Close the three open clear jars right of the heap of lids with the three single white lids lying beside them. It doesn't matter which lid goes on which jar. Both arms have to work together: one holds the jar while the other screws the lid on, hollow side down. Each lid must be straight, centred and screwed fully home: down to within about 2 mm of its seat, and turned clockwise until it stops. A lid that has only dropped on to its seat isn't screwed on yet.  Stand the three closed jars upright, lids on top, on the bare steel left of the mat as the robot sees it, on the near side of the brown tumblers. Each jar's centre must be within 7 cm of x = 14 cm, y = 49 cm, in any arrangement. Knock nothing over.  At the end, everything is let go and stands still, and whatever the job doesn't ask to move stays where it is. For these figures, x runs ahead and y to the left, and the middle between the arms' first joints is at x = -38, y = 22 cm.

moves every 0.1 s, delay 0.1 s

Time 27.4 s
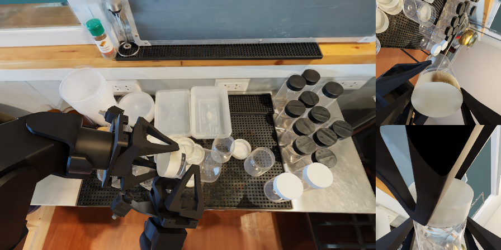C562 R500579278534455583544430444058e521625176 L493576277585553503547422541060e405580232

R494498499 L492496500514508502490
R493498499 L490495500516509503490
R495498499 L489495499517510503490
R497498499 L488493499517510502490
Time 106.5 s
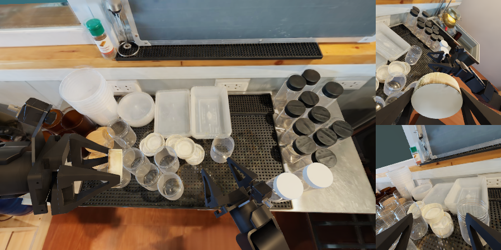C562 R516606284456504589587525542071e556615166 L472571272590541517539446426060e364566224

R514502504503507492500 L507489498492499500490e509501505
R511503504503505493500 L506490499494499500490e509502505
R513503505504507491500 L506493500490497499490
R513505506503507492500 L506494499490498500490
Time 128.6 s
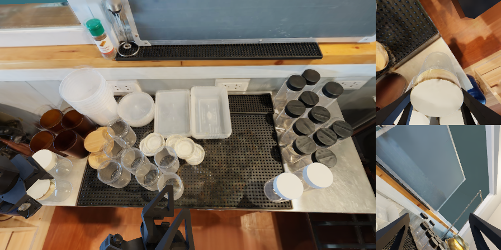C562 R494588263532454583545431444081e524628165 L403618271501600502442503419059e362528228

L501507501
L502506500
L503505500e505499503
L502504500
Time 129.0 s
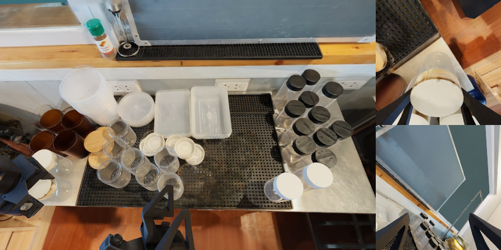C562 R494588263532454583545431444081e524628165 L404620271502600503442504419059e362528228

L499502499
hold
L500501499499500500527
L500501500500500500527
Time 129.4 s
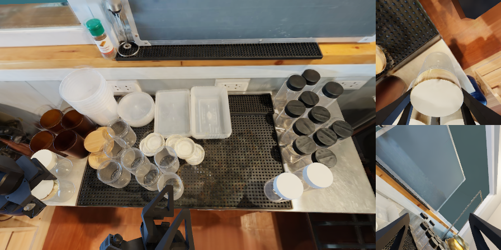C562 R494588263532454583545431444081e524628165 L404621271502600502442503419065e363528228

L500501500500500501520
hold
hold
hold
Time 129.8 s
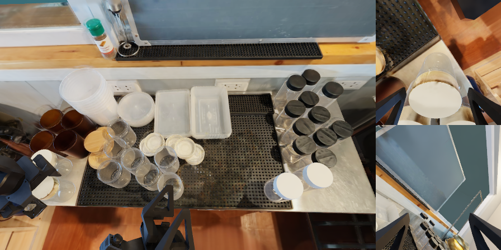C562 R494588263532454583545431444081e524628165 L404621270501600502442502419085e363528228

hold
L500497501
L500494501
L500485501
L500477502
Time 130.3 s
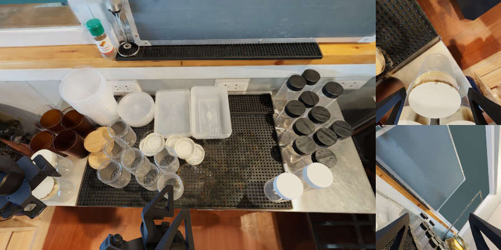C562 R494588263532454583545431444081e524628165 L404620270501600500442501419085e363527228

L500464503
L500456501
L500461501
L498471502
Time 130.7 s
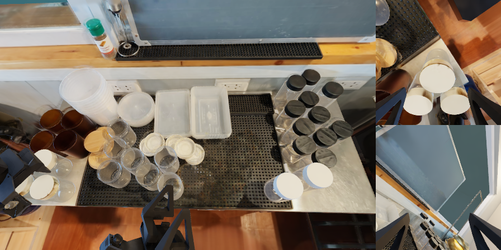C562 R494588263532454583545431444081e524628165 L405605271501600502441502419085e363520227

L497487498
L497495498
L497498498
L497498498
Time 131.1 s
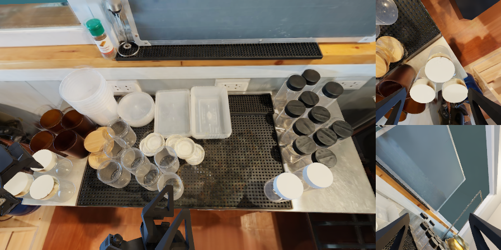C562 R494588263532454583545431444081e524628165 L405603271501600502441502419085e363517226

L497498498
L498498499
hold
hold
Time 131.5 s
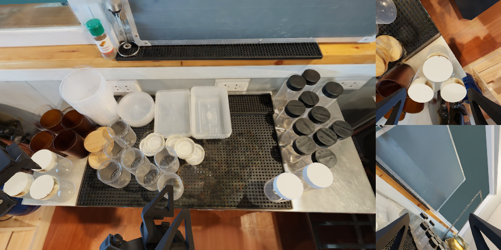C562 R494588263532454583545431444081e524628165 L404602271501600502442502419085e362517225

hold
hold
hold
hold
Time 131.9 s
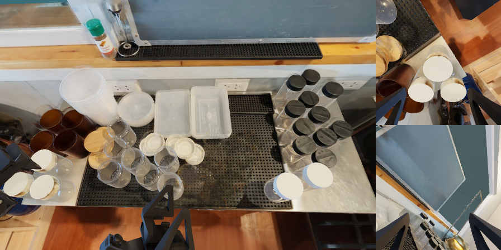C562 R494588263532454583545431444081e524628165 L404602271501600502442502419085e362517225

hold
hold
hold
hold
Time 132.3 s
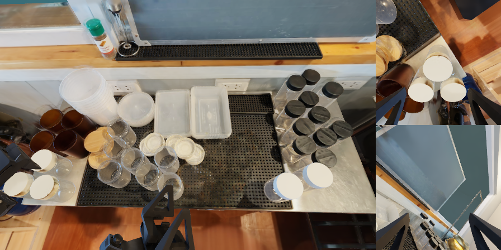C562 R494588263532454583545431444081e524628165 L404602271501600502442502419085e362517225

hold
hold
hold
hold
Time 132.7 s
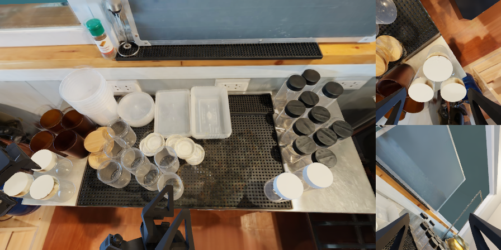C562 R494588263532454583545431444081e524628165 L404602271501600502442502419085e362517225

done
